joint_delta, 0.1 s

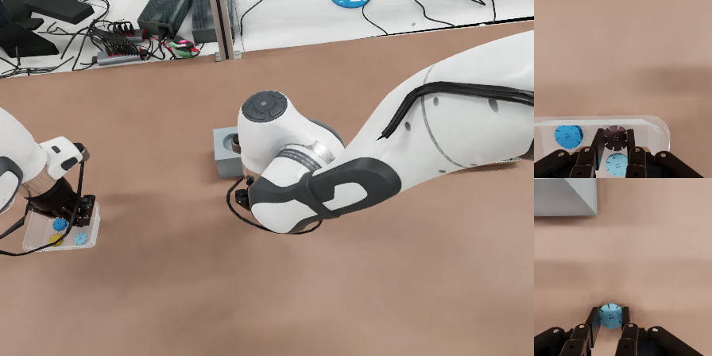R joints 40 38 6 -104 -6 144 49, 450 -54 18, 0 3 -100, 2 -100 -3, 28. L joints -9 21 -9 -135 9 156 -20, 482 371 24, 1 0 -100, -9 -100 0, 27. Camera 57 -42 799, 52 -2 -85, -11 -99 -4

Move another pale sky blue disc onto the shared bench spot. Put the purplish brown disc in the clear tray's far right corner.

R496503503499503504496522 L500510499504498503502513
